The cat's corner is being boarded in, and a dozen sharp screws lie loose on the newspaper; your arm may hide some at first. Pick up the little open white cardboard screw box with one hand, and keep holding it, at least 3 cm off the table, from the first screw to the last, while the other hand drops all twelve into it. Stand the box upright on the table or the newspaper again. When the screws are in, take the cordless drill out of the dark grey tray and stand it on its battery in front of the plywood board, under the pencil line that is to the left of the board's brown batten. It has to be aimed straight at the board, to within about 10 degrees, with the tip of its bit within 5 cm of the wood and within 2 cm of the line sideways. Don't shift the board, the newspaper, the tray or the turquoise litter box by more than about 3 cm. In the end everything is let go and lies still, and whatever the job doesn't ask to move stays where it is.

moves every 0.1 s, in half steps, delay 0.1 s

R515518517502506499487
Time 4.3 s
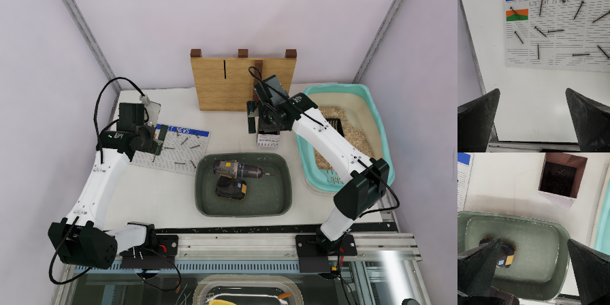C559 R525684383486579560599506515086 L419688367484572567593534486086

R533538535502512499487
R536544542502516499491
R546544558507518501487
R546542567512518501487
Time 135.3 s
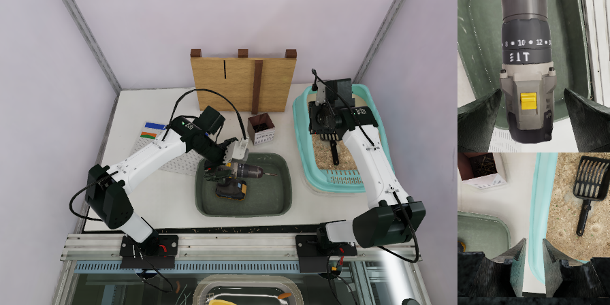C559 R566680381491574567599500514021 L486697346563578493482505402077

L499522507497494504460
L497522504495496504460
L495522504497496504460
L495520504497496504460
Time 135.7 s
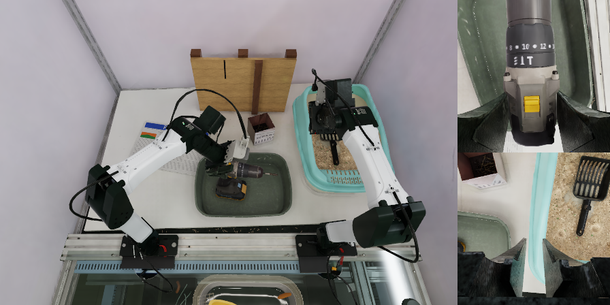C559 R566680381491574567599500514021 L487697346563577494483506402052

L495520503497496504460
L495500503498496505490
L495482503498496505490
L495462504497496504490
L495444504
L494426501
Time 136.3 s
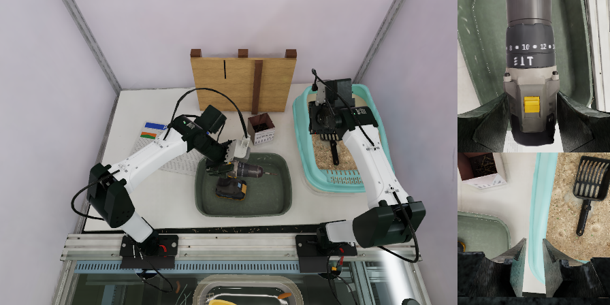C559 R566680381491574567599499514021 L487697347561579493484504401052

L495408498
L500392496503500492490
L509378496504500485490
L519366498507502477490
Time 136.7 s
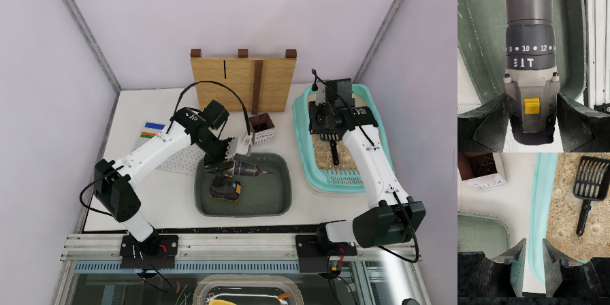C559 R566680381491574567599499514021 L483694347553585491485499401052

L523362498509502473490
L522382496508504471490
L521404492507504474490
L517426489504504476490
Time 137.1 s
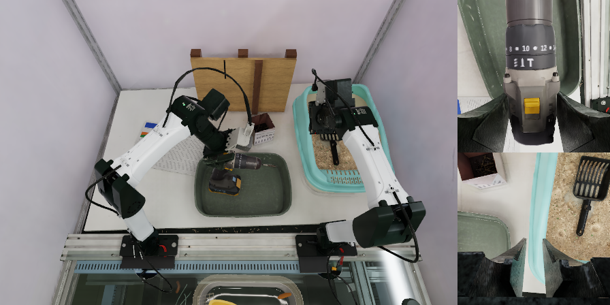C559 R566680381491574567599499514021 L484684348553585493486501401052

L517434489504504476490
L521430492506504475490
L524426495510504471490
L525426497510504471490
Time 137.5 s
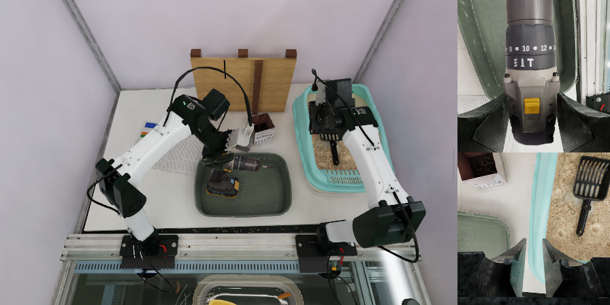C559 R566680381491574567599499514021 L483683347552585491486499401052

L522438496507504474490
L520448490504504476490
L516460488501504479490
L512474488499504485490
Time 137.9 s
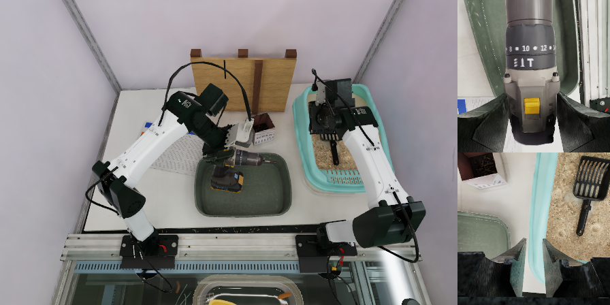C559 R566680381491574567599499514021 L485679348557582494485503401052

L511488495500502491490
L510500502
L508506507
L506506508
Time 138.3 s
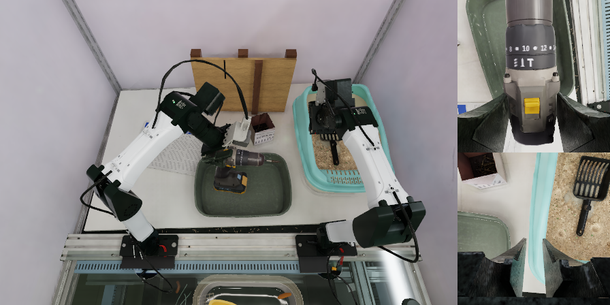C559 R566680381491574567599499514021 L486676346561579493484503401052

L504506509
L503506507
L503508505
L502508504
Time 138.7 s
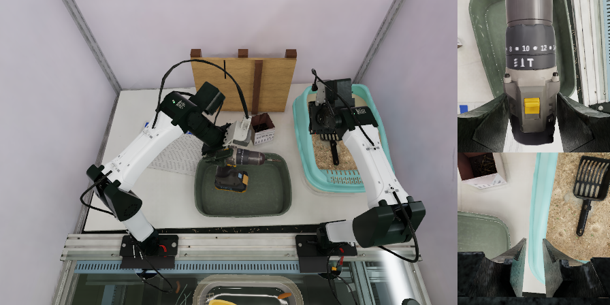C559 R565680381491574567599500514021 L487675346562578494484504401052

L499508503
L499508503
L499508503
L496492515505486506490
L494476529513470509490
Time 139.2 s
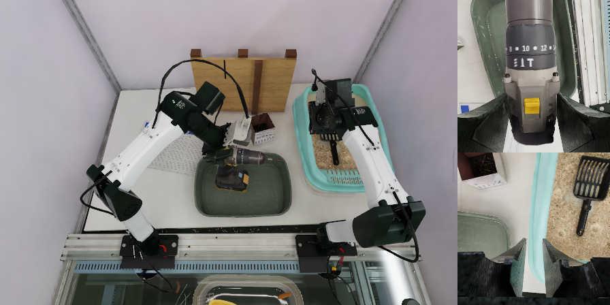C559 R565680381491574567599500514021 L487675346562578494485504401052

L493468550521456512490
L492460566528448513490
L494460579531442509490
L492464588534440506490
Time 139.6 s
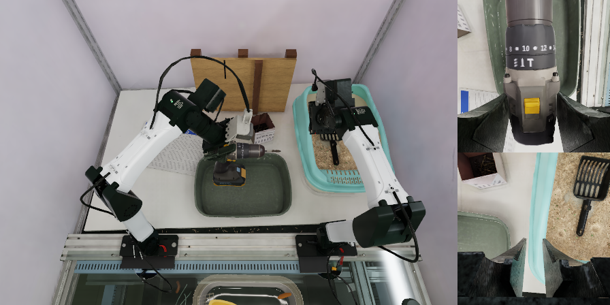C559 R565680381491574567599500514021 L486672349558581506500507400052

L493470595533436504490
L491470600535434503490
L493468605535432499490
L495466609536430496490
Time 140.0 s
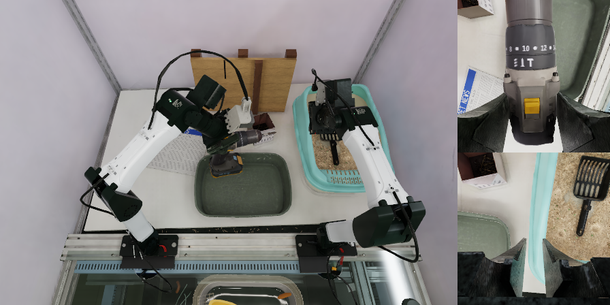C559 R565680381491574567599500514021 L485671355552582524525513404052

L498466614537430493490
L498468619536428491490
L495470622536426491490
L493470623535424490490
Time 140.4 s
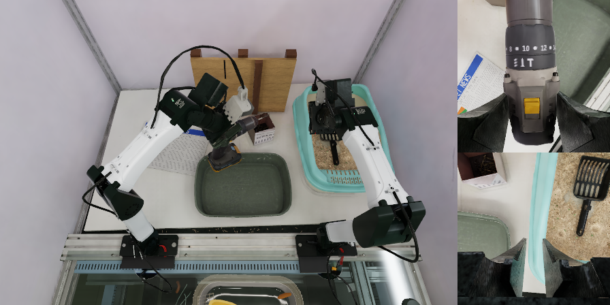C559 R565680381491574567599500514021 L486671362544581539548515414052

L491468622535422490490
L488466622536422487490
L486464622536420487490
L482462622536418487490
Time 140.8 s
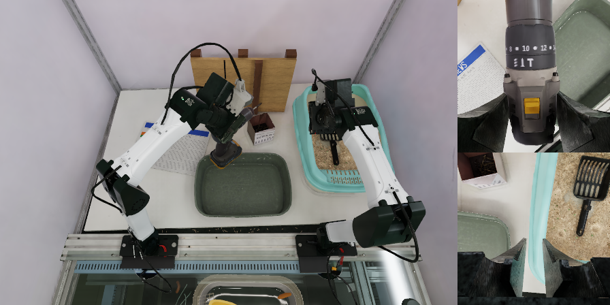C559 R565680381491574567599500514021 L488675368534581548569513429052

L481464621534416488490
L476466616532418489490
L476460601534432492490
L471460592532436493490
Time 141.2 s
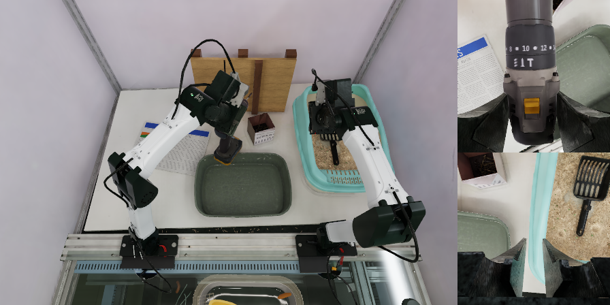C559 R565680381491574567599500514021 L490679376523581554586509450052

L469456586531438496490
L469456584532440498490
L466456577531448500490
L460460568531450505490
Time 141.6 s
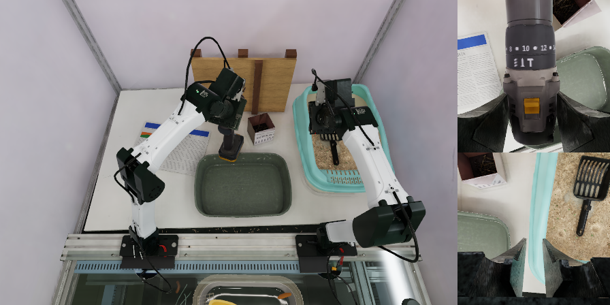C559 R565680381491574567599500514021 L493680381517581556594504466052

L456462566528452507490
L456464566528450507490
L457464567528450507490
L456466566528450507490
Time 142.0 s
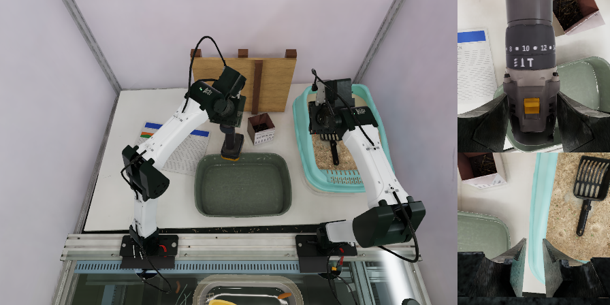C559 R565680381491574567599500514021 L493681383513582556597501476052

L456464561529458508490
L458464556529464510490
L458464551530470512490
L459464549528472513490
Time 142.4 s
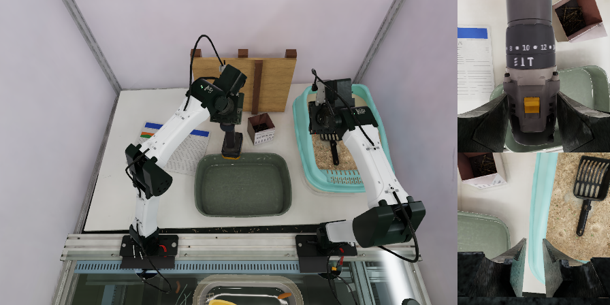C559 R565680381491574567599500514021 L493681385509582556599500485052

L461464548528474513490
L461464548528474513490
L461464548529476515490
L459466544528478516490
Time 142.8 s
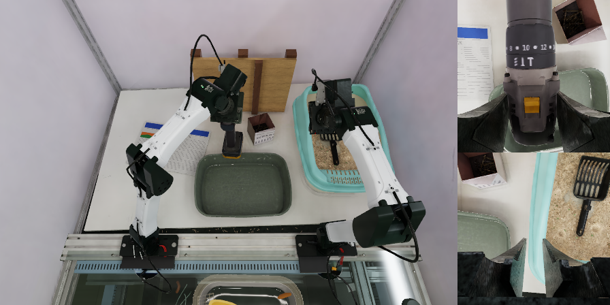C559 R565680381491574567599500514021 L493681385508582557599499487052

L461470539525480515490
L464478535522482514490
L469484528520486513490
L473488522515488513490
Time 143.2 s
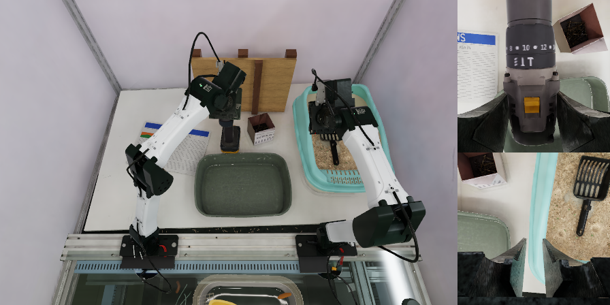C559 R565680381491574567599500514021 L492679389504578562600502492052

L478490515512490510490
L480494510509492509490
L485496505506494508490
L488498503503496507490
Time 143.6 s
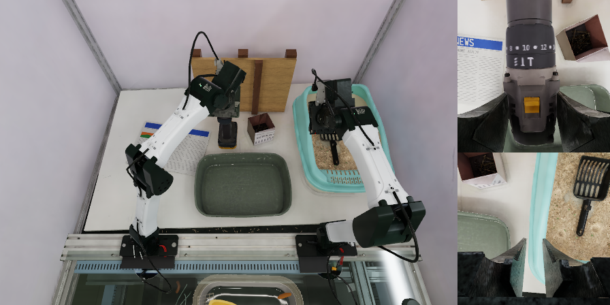C559 R565680381491574567599500514021 L490678391500576565600504495052

L491498500
L495500498
L498500496
L498502496
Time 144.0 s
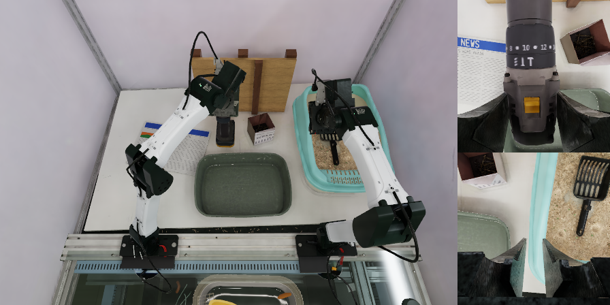C559 R565680381491574567599500514021 L489678392497575566600506497052

L498502496
L496502497
L498502496
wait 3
L496502497
L494522514494500501490
L492544529487500502490
L493566532487502500490
L498586532487502500490
L506574522490506498490
